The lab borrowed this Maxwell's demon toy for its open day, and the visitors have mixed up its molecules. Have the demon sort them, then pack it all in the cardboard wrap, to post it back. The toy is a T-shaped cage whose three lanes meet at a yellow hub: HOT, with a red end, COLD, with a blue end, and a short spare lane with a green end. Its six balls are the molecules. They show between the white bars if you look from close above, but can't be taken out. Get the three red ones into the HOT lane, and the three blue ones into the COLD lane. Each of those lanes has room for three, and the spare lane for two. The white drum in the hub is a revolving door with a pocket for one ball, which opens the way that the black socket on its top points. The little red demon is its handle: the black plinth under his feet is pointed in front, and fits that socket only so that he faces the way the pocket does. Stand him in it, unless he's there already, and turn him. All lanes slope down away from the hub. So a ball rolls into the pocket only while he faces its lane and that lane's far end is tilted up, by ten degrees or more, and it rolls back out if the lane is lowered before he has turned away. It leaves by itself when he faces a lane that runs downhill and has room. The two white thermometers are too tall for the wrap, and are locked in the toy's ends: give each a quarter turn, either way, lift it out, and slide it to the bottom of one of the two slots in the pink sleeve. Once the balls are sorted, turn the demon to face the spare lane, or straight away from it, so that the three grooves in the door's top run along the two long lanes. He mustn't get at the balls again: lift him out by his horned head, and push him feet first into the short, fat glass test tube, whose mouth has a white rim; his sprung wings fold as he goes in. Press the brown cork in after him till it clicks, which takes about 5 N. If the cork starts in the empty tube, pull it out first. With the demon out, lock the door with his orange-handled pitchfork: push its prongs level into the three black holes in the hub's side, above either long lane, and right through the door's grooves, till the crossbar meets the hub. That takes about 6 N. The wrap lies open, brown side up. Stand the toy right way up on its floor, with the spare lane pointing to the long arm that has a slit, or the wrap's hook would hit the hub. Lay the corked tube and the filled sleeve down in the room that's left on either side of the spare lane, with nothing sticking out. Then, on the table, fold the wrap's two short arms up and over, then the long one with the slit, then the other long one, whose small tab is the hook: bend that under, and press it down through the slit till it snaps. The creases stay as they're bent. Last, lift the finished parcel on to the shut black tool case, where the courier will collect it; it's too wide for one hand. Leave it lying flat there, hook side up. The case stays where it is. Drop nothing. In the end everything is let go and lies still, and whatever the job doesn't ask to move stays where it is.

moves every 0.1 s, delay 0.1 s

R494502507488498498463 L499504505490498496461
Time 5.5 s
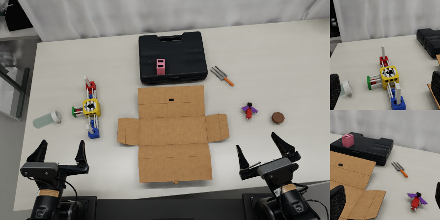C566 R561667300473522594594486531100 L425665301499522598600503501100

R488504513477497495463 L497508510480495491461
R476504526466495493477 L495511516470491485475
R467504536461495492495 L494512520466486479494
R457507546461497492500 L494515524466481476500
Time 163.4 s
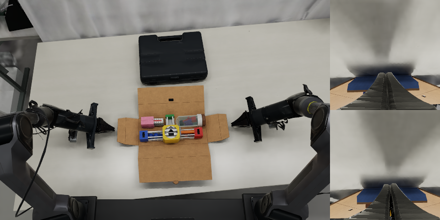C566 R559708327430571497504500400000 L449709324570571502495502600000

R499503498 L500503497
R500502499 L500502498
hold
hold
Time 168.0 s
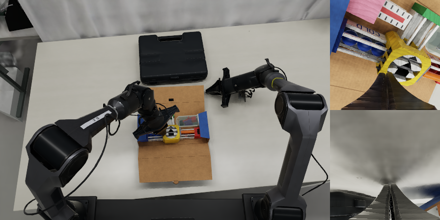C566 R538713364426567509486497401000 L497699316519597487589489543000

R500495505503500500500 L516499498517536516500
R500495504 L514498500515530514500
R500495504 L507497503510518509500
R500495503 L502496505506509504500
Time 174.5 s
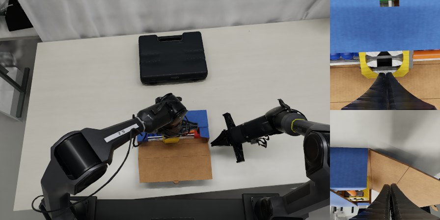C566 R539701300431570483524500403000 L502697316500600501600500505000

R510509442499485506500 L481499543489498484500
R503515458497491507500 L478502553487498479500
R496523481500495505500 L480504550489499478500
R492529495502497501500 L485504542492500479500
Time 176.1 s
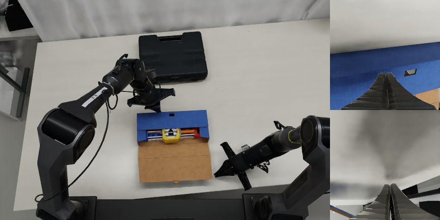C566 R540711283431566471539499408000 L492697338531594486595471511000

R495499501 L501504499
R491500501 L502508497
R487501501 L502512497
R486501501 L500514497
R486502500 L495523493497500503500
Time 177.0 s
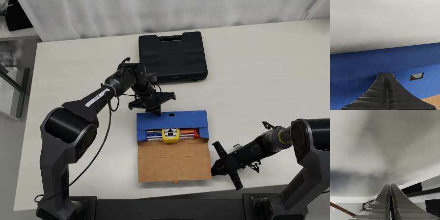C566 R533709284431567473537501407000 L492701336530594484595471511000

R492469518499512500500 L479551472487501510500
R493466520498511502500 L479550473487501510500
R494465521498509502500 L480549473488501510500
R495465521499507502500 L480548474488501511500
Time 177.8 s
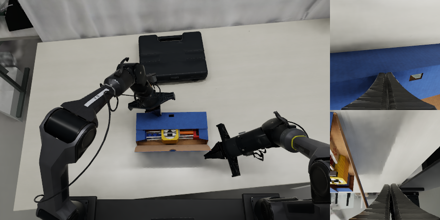C566 R530691297426566487518501402000 L492701336531594483595471512000

R499475531500508500500 L480549474488501511500
R499479533500509500500 L480548474488501511500
R499483535500509500500 L480548474488501510500
R500488537500509499500 L480549474488501510500
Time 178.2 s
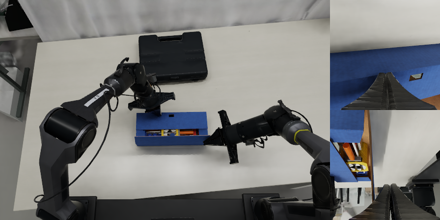C566 R529684306425566493510501401000 L492701336531594483595471512000

R500494539500508499500 L480549474488501511500
R500502539499507499500 L480549474488501511500
R500507540500506499500 L480548474488501511500
R501511538500506499500 L480548474488502510500
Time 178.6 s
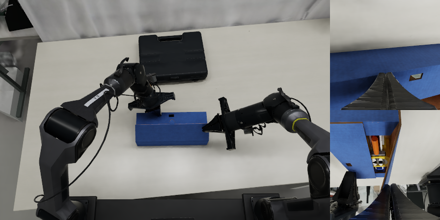C566 R528683317425566496505499400000 L492701336531594483595470512000

R501514536501506499500 L480548474489502510500
R501517533501506499500 L480549474488501511500
R502519531502506499500 L480548474488501511500
R503514523503505498500 L480548474488501511500
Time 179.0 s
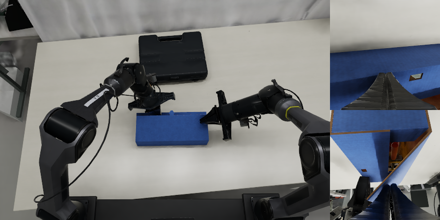C566 R527687324424565496502497400000 L492701336531594483595470512000

R503509517503504498500 L480548474488501511500
R504505513503504498500 L480548474488502511500
R504505512502503498500 L480548474488502511500
R504504511502503498500 L480549474488502510500
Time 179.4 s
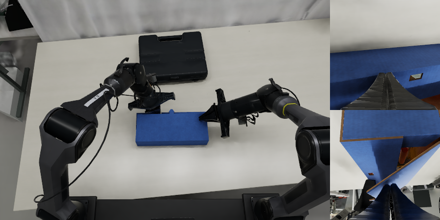C566 R527688326424565498501498400000 L492701336531594483595470512000

R504504510502503498500 L480548474488501510500
R503504508502503498500 L480548474488501511500
R503503505 L480549474488501511500
R502502503 L480549474488501511500
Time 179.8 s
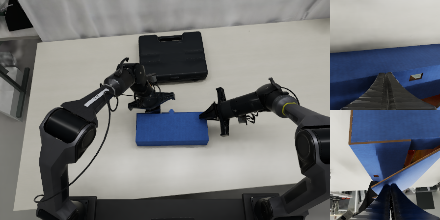C566 R527689328425566501499500400000 L492701336531594483595470512000

L480548474488501511500
L481548474488501511500
L481548474488502510500
L488533484493501507500
L495517494498501504500
R505493498 L499506500500500502500
R509485496 L503496504503500500500
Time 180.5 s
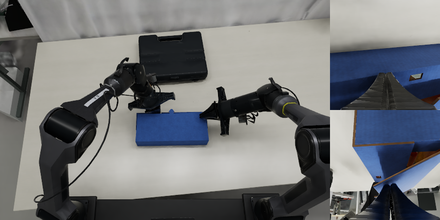C566 R528690329425566502498500400000 L492701336531594483595470512000

R510490505499499496540 L500492505
R507497513499496492540 L497487505
R503504517498495491540 L493483506
R501510516497495491529 L491480505
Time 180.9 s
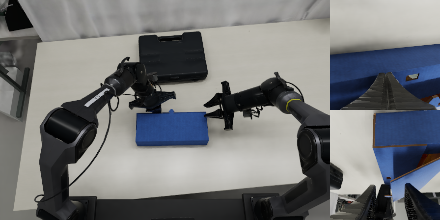C566 R532688335430571504497503400044 L493699336531594484595470510000

R499508507497496494516 L499481506507499502500
R498504500498497496506 L506483509513499504500
R497501495498498498500 L518483515523499504500
R497500494 L528482518530499503500
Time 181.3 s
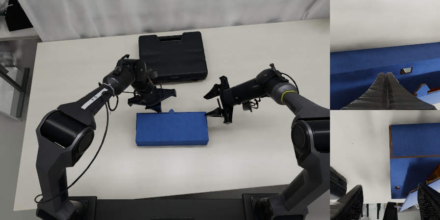C566 R533691338433575502499502400060 L494694338528596494596472506000

R497499494 L528484512529500502500
R497499495 L524487504524501501500
R498499495 L512492501515500500500
R498499496 L504495502508499500500
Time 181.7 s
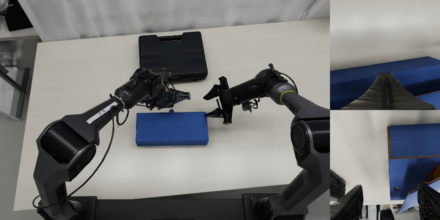C566 R532691338434575501500501400060 L504690340527595518596474496000

R499498497 L499496504504499500500
R499498497 L496497504503499500500
R499498498 L496497504
R499498499 L497497504
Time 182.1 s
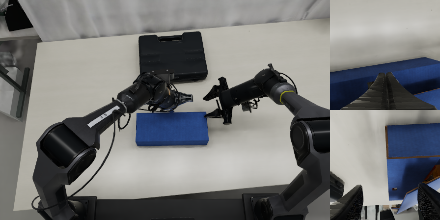C566 R532691337434575500501500400060 L504690340527594520596474495000

L498497503
L498498502
L498499501
hold
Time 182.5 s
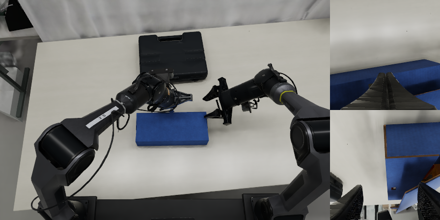C566 R532691337434575499501500400060 L504690340527594522596474495000

hold
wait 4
L499505498500499500500
L497510496
L498513496496499500500
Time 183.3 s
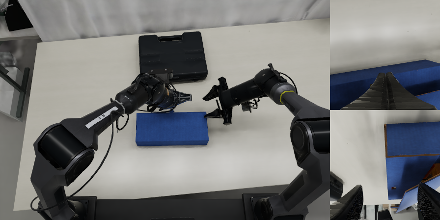C566 R532691337434575499501500400060 L503691340526594522596474496000

L500514497493500500500
L501514497489500500500
L502516495486500500500
L503515493485501500500
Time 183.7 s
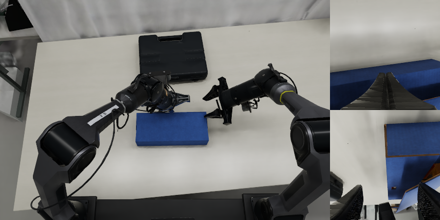C566 R532691337434575499501500400060 L502695340526595515596474500000

L503513491484501500500
L503511489486502500500
L503509488488502500500
L503507489492502500500
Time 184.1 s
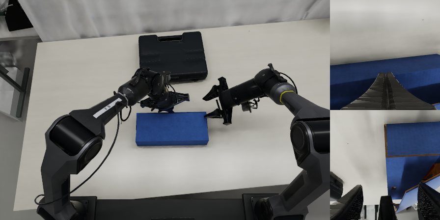C566 R532691337434575499501500400060 L502698338526597503596474504000

L503504492495502500500
L503502495496502499500
L503502496497502499500
L503502496497501500500
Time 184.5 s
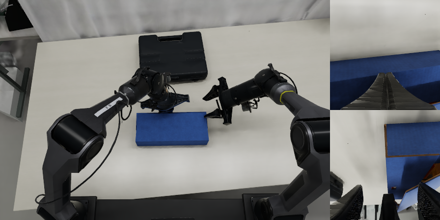C566 R532691337434575499501500400060 L502698337527596501596473504000

L503502496
L503502497
L502501498
L501501498
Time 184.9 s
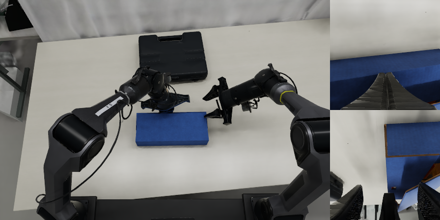C566 R532691337434575499501500400060 L503699337526596498596474505000

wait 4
L500500499
L500501498
L500501498
L500501498
L500501497
L499501497
L499501497
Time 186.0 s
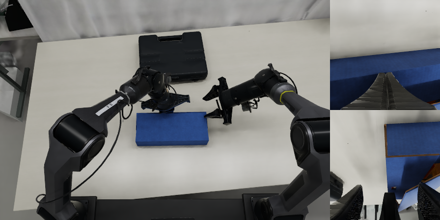C566 R532691337434575499501500400060 L503699336526596498596474505000

L500500498
hold
hold
hold
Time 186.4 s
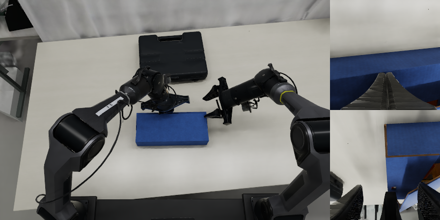C566 R532691337434575499501500400060 L503699336526597497596474505000

L501493503
L500488508
L500476508
L500467507
L498467500502500501500
L497470495503500503500
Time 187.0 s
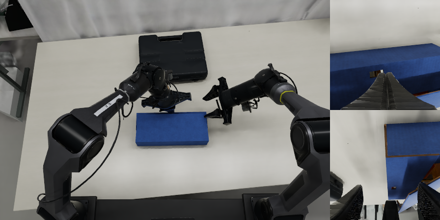C566 R532691337434575499501500400060 L504692336527596496596474504000

L496483487504499506500
L497493480504499509500
L496504482504499508500
L495510488503499507500
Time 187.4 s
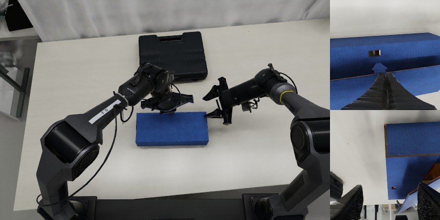C566 R532691337434575499501500400060 L503688329519598498598481503000

L496513500503499503500
L498513508503499501500
L499513512
L499515513
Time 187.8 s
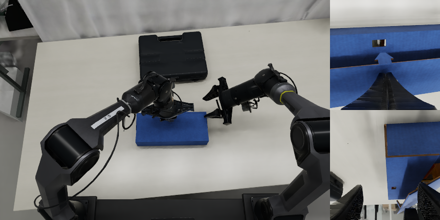C566 R532691337434575499501500400060 L503691327517599499598483503000

L498517512
L497517512
L496514510
L496511509
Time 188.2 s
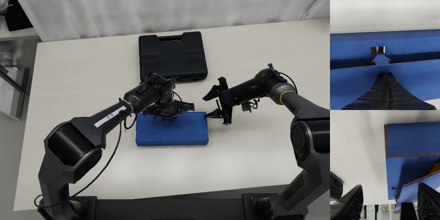C566 R532691337434575499501500400060 L503694328517598500598483503000

L496508508
L496508508
L496508508
L496508508
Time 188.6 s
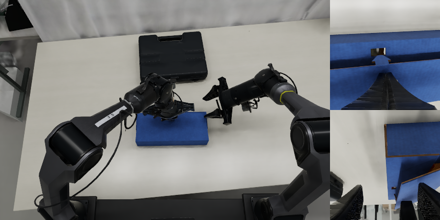C566 R532691337434575499501500400060 L503695328517598500598483503000

L496506507
L497503505
L498501503
hold
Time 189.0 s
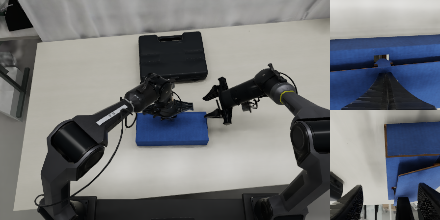C566 R532691337434575499501500400060 L503696330517599501599483504000

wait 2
L500504500
L500508501
L500511502
L500513502
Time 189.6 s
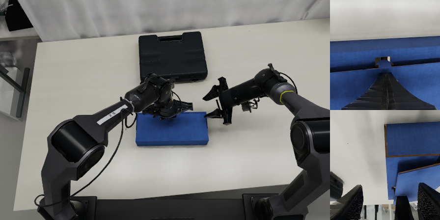C566 R532691337434575499501500400060 L503698330517599501599483503000

L495519496497500503500
L490524489494500505500
L484533482491500508500
L477543475487500511500
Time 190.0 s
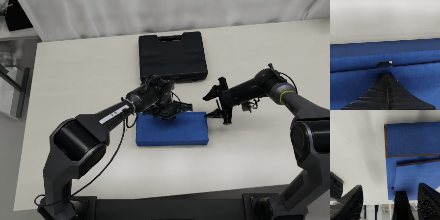C566 R532691337434575499501500400060 L502701330516599500599484503000

L479537477488500510500
L481535479489500509500
L481534479490500509500
L481534479490500509500
L482534479490500509500
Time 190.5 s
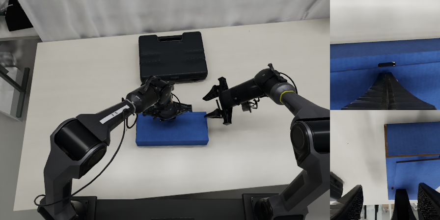C566 R532691337434575499501500400060 L502701330516599501599484503000

L481534479489501509500
L481535479489501509500
L481534479489501509500
L490519489494500505500
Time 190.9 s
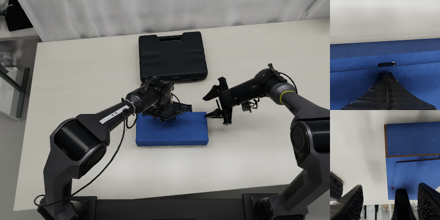C566 R532691337434575499501500400060 L502701330516599501599484503000

L499504498499500501500
L502500501500500500500
L503496502501499499500
R500501497507495494500 L502490501
R499501495514490488500 L501483501
R499503492522483480500 L501476500
R500505491528479476500 L502471500
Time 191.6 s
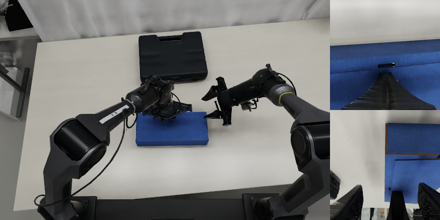C566 R531690335441581503511511401060 L502699331516599501599484502000

R501506491531475474540 L492474495507500495540
R502506491533473474540 L481480490515500490540
R502505492533472476525 L469484486525501486540
R501503493533470477506 L463486485533503483540
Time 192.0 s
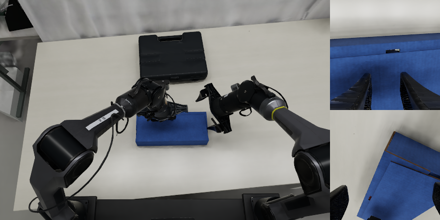C566 R530691330461591517545535418099 L495694327522597512598478500044

R500502493533469479500 L461486486538504483540
R499501493533467481500 L461486487540504484540
R498501493533466483500 L470494490534504488524
R496500492533465484500 L478502493528503492509
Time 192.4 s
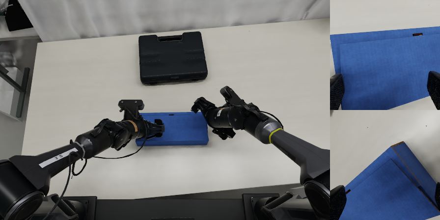C566 R530691326471589536577544454099 L481694320536581546593467485098

R495499492533464485500 L491509498518502495500
R493498491533463487500 L500512502511500497500
R492500491530465490500 L508515503505500497500
R491502490526468493500 L509519502502499497500
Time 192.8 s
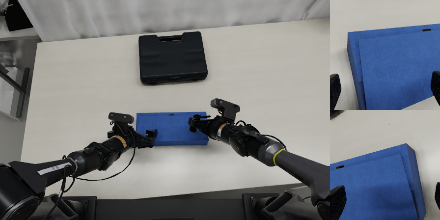C566 R529692322466579551592539502099 L478699320540573556592468477099

R490509494518478497500 L507512501
R488515497510487500500 L505505500
R490521500505494501500 L504499500
R492526501503498500500 L504498500
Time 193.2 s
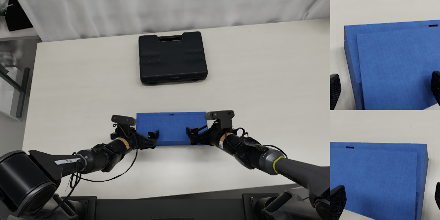C566 R526696320457572554590534526099 L479702320540572557592467477099

R495518501 L504498499
R498509501 L503498499
R500503501 L502498500
R500502501
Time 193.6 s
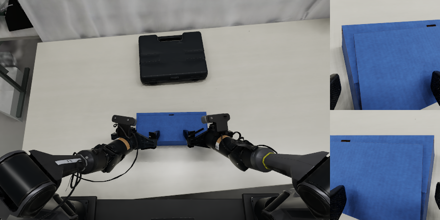C566 R524700320457571555590534526099 L480702320540572557591467477099

R501503500
R501503500
R501502500
hold
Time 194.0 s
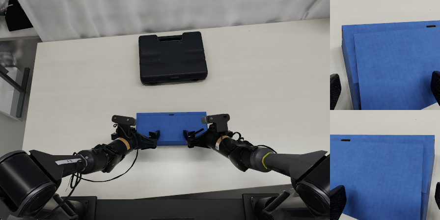C566 R524700320457571555590534527099 L480702320540572557591466478099

hold
hold
hold
R498501500 L504499500
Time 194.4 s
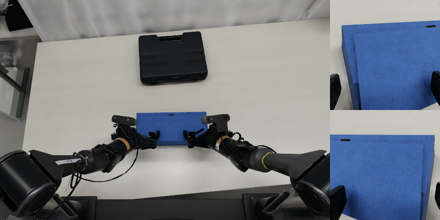C566 R524701320457571555590534527099 L480702320540572557591466478099

R495500500 L507500500
R493500501 L509499500
R492499502 L509499502
R489492505503499502500 L512494505502501499500
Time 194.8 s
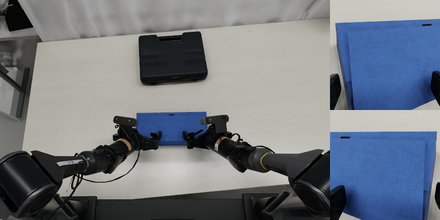C566 R524701319457572555590534527099 L482702319541571557591465478099

R485486508505498503500 L515490507504503498500
R481481511508497505500 L519484509506504496500
R476474514510496507500 L524478512509504495500
R477468515510496507500 L524472512509504494500
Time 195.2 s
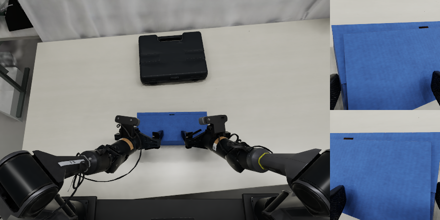C566 R523701320457571556590534526100 L483702320541571558591465478100

R476463515511496507500 L523466513510504494500
R478457514511496506500 L522460511509505494500
R479452513511496506500 L521455510509505494500
R478456512510495506500 L521460510509505495500
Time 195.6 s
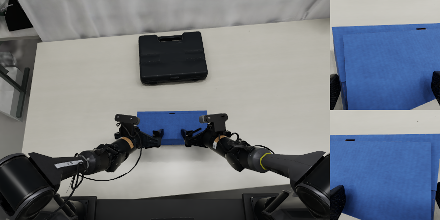C566 R523698321458571556591534525100 L483698320542570558591464478100

R477463512510495506500 L520468510509504495500
R478468512511495506500 L521472510509504495500
R478469512511495506500 L521473510509504495500
R478469512511495507500 L521473510509505495500
